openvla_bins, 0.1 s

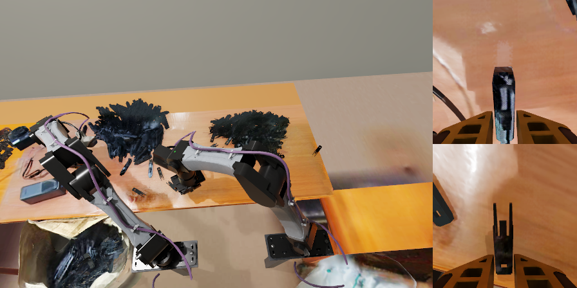R -95 161 845, 1 53 85, 88 -40 24, 11. L -494 88 885, 3 55 83, 100 5 -7, 14. Camera 826, -2 -54 -84

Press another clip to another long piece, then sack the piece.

120 122 122 146 113 126 0 141 122 120 126 114 106 0
